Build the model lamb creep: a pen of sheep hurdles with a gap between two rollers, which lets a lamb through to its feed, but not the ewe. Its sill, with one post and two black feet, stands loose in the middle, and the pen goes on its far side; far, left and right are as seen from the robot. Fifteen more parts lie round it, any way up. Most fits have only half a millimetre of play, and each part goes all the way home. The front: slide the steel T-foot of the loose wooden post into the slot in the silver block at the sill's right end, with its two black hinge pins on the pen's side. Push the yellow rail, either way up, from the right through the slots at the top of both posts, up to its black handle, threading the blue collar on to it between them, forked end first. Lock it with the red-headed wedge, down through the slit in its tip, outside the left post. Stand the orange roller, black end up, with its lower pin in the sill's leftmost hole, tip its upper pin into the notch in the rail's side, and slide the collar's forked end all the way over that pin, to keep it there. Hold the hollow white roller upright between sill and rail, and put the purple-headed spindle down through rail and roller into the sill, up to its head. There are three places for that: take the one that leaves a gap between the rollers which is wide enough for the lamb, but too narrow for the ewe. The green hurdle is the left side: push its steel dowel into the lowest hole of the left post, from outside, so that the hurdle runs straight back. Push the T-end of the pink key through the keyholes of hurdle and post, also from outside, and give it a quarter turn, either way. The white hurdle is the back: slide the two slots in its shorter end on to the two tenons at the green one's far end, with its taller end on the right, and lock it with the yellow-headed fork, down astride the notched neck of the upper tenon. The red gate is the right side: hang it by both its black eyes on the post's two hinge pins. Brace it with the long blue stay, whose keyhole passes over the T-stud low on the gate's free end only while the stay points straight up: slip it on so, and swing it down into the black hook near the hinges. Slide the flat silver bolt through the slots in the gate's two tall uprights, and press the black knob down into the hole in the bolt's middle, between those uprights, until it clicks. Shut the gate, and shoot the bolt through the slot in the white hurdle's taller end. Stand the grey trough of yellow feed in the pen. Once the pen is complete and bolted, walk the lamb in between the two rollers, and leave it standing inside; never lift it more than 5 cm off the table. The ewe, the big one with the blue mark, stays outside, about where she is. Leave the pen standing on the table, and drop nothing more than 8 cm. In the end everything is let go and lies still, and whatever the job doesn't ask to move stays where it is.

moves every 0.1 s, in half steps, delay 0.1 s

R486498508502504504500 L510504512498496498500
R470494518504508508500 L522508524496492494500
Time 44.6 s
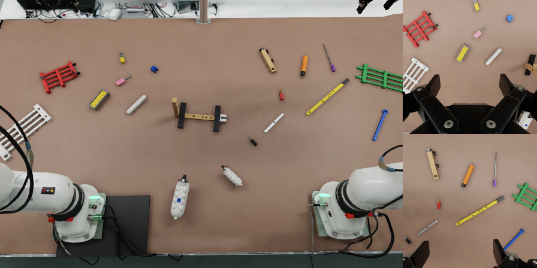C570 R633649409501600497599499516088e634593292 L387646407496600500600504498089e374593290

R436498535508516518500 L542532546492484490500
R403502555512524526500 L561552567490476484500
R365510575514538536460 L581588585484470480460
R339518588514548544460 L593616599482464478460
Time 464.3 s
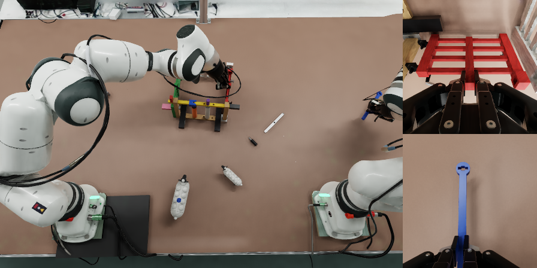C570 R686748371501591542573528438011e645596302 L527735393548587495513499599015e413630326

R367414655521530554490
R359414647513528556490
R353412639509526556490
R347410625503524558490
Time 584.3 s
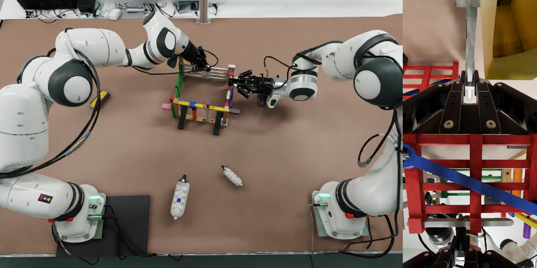C570 R526724393401499514486501401014e615619331 L506739420564577493513499599015e399638339

R498508498498502492490
R498508498498502492490
R498508498498502492490
R498508498498502492490
R500508498500502492490
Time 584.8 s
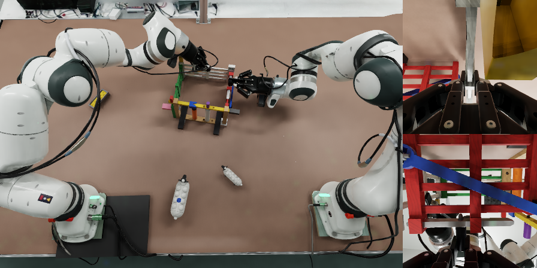C570 R526724393401499514486501401014e615619331 L506739420564577493513499599015e399638339

R500508498500502492490
R500508498500502492490
R500508498500502492490
R500508498500502492490
R500508498500502492490
R500508498500502492490
R500508498500502492490
R500508498500502492490
R502506498500502492490
R502504500500502492490
R502504500500502492514
R502504500500502492506
R502504500500502492506
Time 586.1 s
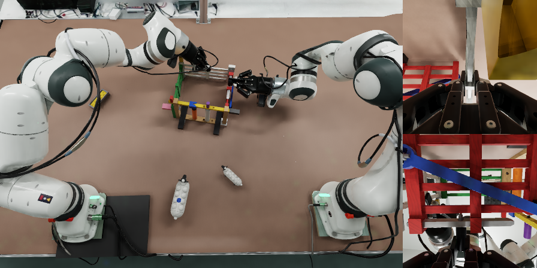C570 R526724393401500514486501401017e615619331 L506739420564577492513499599015e399638339

hold
R500482500
R504480502
R504480500
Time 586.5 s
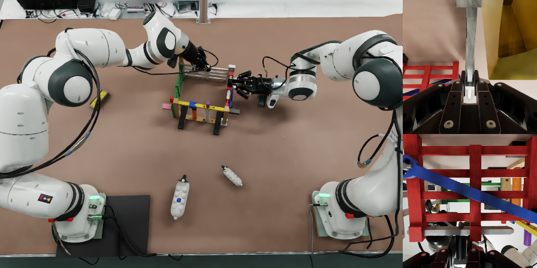C570 R525727393401503514486501401020e614619331 L506739420564577492513499599015e399638339

R504482500
R504486498
R504492496
R506496494
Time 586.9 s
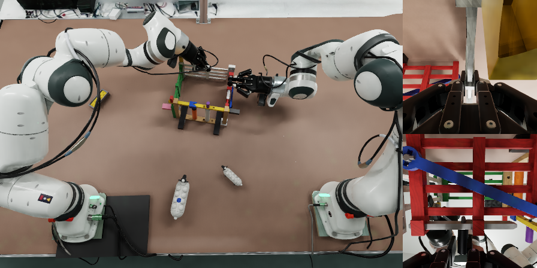C570 R525725394401503514486502401020e614618330 L506739420564577492513499599015e399638339

R506500494
R504500496
hold
R502498508
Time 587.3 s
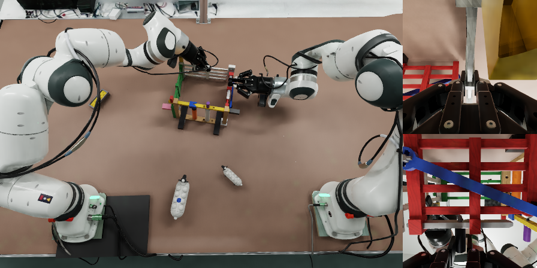C570 R526725393401503514486501401020e615617329 L506739420564577492513499599015e399638339

R502500516
R504500520
R502502526
R502502528500502502500
R498502532
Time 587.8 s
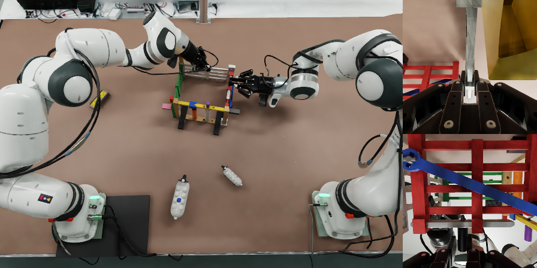C570 R527725394401503515485501401020e615617329 L506739420564577492513499599015e399638339

R498504530
R496506530
R496508530
R496510528
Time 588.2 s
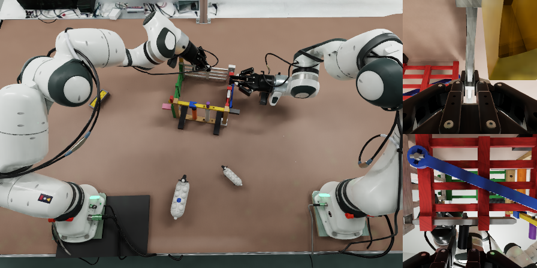C570 R527724396401503516484501401020e615617330 L506739420564577492513499599015e399638339

R496512528
R496514530
R496514534
R496516538
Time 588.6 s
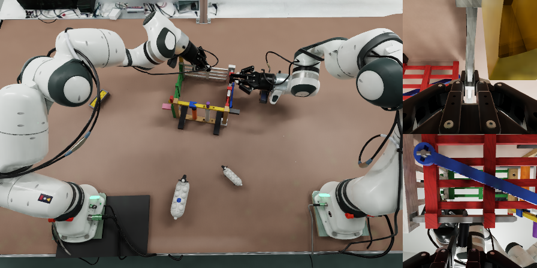C570 R528723397401503517483501401020e615617330 L506739420564577492513499599015e399638339

R496518538
R496520536
R496522530
R496522526
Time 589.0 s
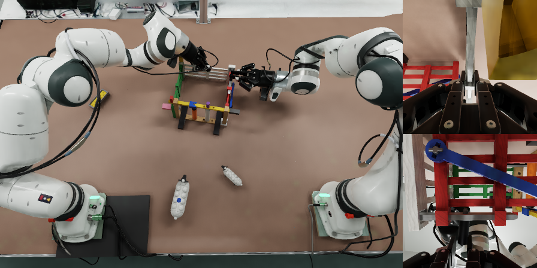C570 R528722401402502518482501402020e615618330 L506739420564577492513499599015e399638339

R496522524
R494522522
R496522522
R496522520
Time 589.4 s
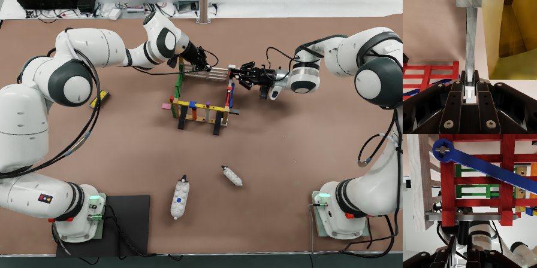C570 R528722403402502518482501402020e615619331 L506739420564577492513499599015e399638339

R496522520
R496522520
R496524516
R494524514
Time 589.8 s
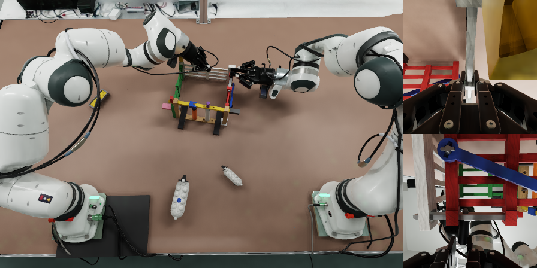C570 R528722404402502518482501402020e615619331 L506739420564577492513499599015e399638339

R496524514
R496524514
R496524514
R496520514
R496516512
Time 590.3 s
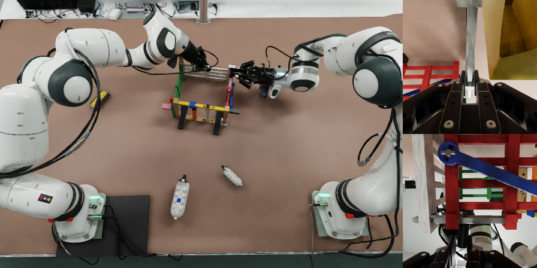C570 R528724404401503516484501401020e615620332 L506739419564577492513499599015e399638339

R498508510
R500502510
R502498508
R502496504
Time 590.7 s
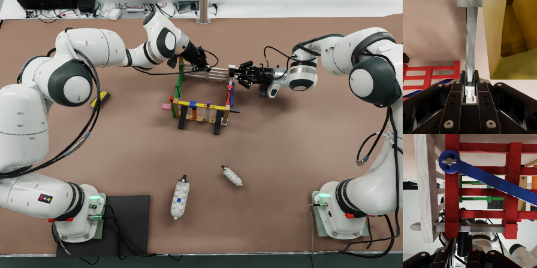C570 R528726405401503515485501401020e615623334 L506739419564577492513499599015e399638339

R502496502
R502496502
R502496502
R502496502
R500496500
R500496500
R500496500
R500496500
R500496500
R500494498500502498505
R500494496500502498505
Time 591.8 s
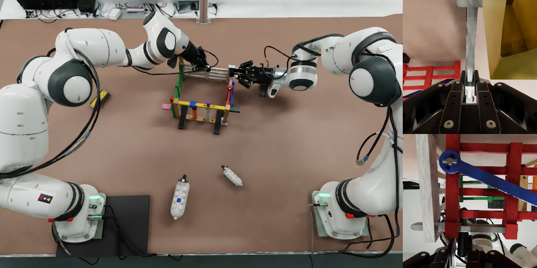C570 R528726406401502515485501401020e615623334 L506739419564577492513499599015e399638339

R500494496500502498505
R498494492
R508494490 L500500500500500500526
R520494490 L500500500500500500526
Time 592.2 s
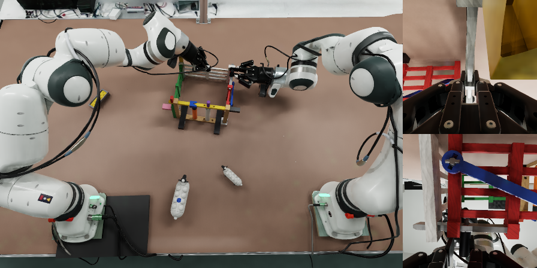C570 R528726406401503516484501401025e616623334 L506739419564577492513499599015e399638339

R534492486 L500500500500500500526
R546490482 L500500504500500500514
R552476472502494496500 L502486504
R554462461506488494500 L502476506
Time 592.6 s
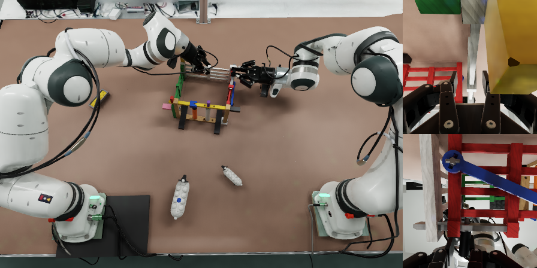C570 R530725406401503517483500401025e617621334 L505740419563577492514499599041e399638339

R539426434510476486528 L502460504
R519396408514468480528 L502450504
R493386364522454470528 L496434502
R478390330526444458515 L492422500502500500500
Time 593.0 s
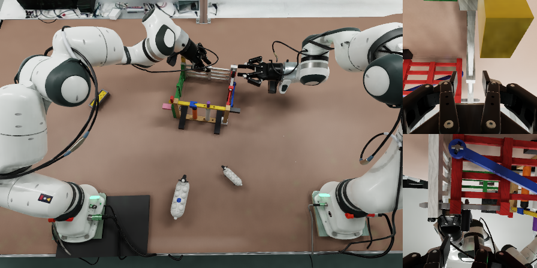C570 R536717402401508508493508401043e620615328 L506735419564577492515499599041e398635338

R478426310534440452500 L454418490508508504517
R484460304538438450500 L416418479516518508517
R500498312542436452500 L362442465530536514515
R514524322542436454500 L320466452540550520500
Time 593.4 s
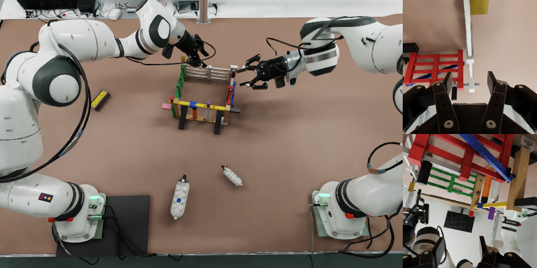C570 R532705381406531483525525406052e621601311 L500723419563578492520494598057e395627334

R528542340544434460500 L299490442546560524500
R535550352548432464500 L295504438548566528500
R543554366548428468500 L303508438548572530500
R549554376548426470500 L313508440548574530500
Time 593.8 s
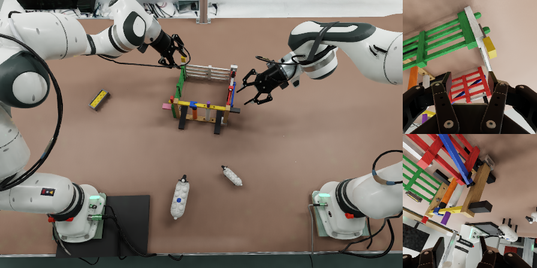C570 R535710361424556467558536427052e622596299 L472721413553585493549477584058e384613325

R553552389548424472500 L321506444544576530500
R555550397548424474500 L324506448542578530500
R557548407546422478500 L326506452540580530500
R559546415544420480500 L326508456536582530500
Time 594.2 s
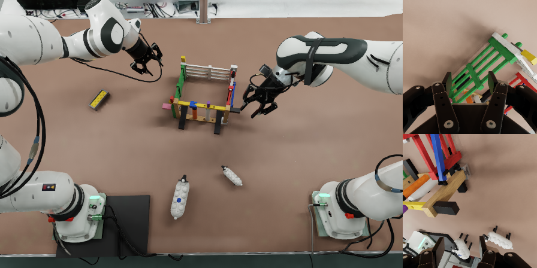C570 R541718349447575460584540463052e622594293 L445724406539592494579470553058e378604314

R559542425542418482500 L324510458534582530500
R559538433542416482500 L324512462530584530500
R555534441540414484500 L320520464528584530500
R553532446538414484500 L316526466526584530500
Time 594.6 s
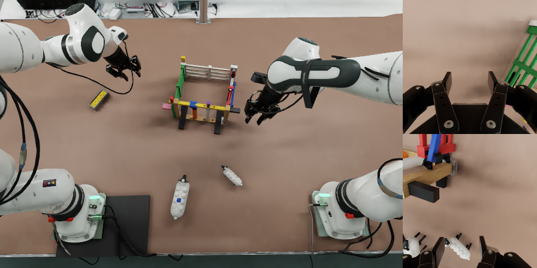C570 R548724342470587462593535506052e622593289 L418727398524597494597477512058e374599306

R548528452536414486500 L318540468524582530500
R546526456534412486500 L320552470522578528500
R538518464524436488500 L380536485516556520500
R530510468514460492500 L436516499512534512500
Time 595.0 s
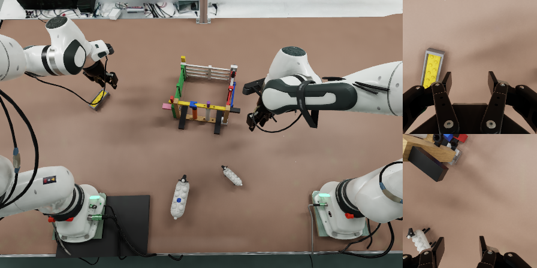C570 R552728339489595472584524548052e622592285 L390735391510599496595489472058e371596301

R526504474506478494500 L482496514510518508500
R526504478502486496500 L500486524510512506500
R526504480500488496500 L502484526508508506500
R524504478500490496500 L504484524508508506500
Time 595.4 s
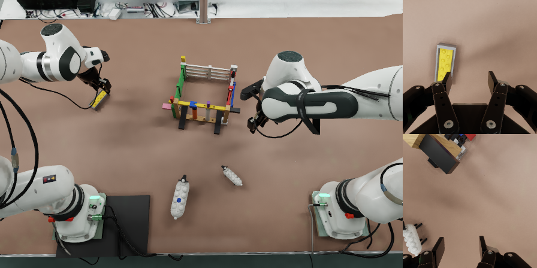C570 R553728338492597475579521557052e623592283 L385738389507600496593492464058e370596300

R522504480500492496500 L504486520506504504500
R514500484500496496500 L504490516
R508498492 L502494512
R502496496 L500500508
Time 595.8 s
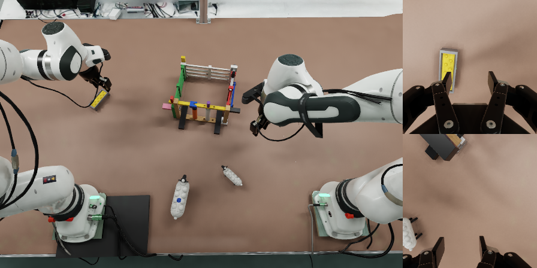C570 R556729335495597475577520560052e623592282 L385736391505600499592495460058e371596299

L498502504
L498504502
L500506500
L500506500
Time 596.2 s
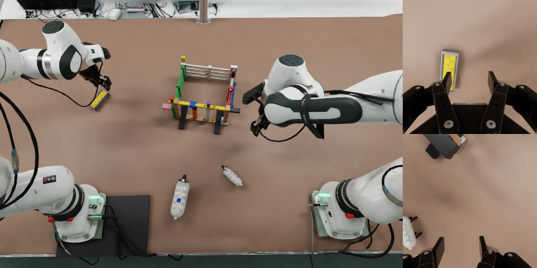C570 R556728335495597476577519561052e624591281 L385735392505600500592496461058e371596299

L500504500
L500504500
L502504500
R498500502 L502504500
R498500504 L502504500
R498500504
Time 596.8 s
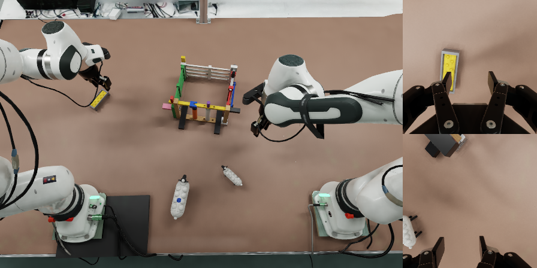C570 R556728335495597475577519560052e624591281 L385736392505600500592495461058e371596299

R496500504
R498500504
hold
hold
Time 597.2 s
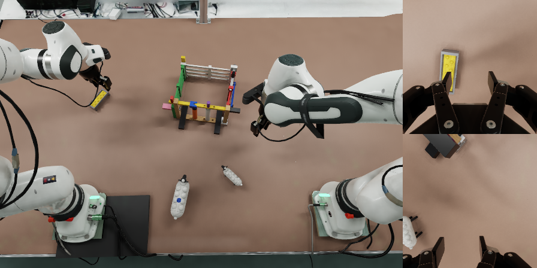C570 R556728335495597475578519560052e624591281 L385736392505600499592495462058e371596300

hold
R504508500508474498500 L466522492502512504500
R508512498518450494500 L434546483502524508500
R504514494524428494500 L420564481502528508500
R496514488526418494500 L422576479504526506500
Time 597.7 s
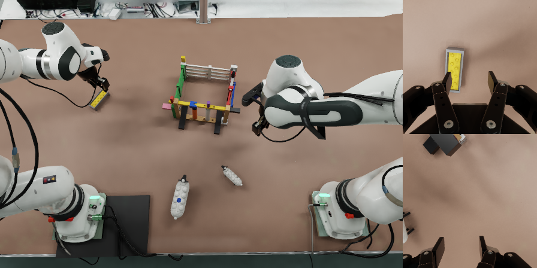C570 R558729336501598479570514570052e624591281 L380738391502600499590498457058e370597301

R490514486526412496500 L448572484504520502500
R490516484526412498500 L472562488504514500500
R488514482524410498500 L490540494504510500500
R486510480524410498500 L498520496504506500500
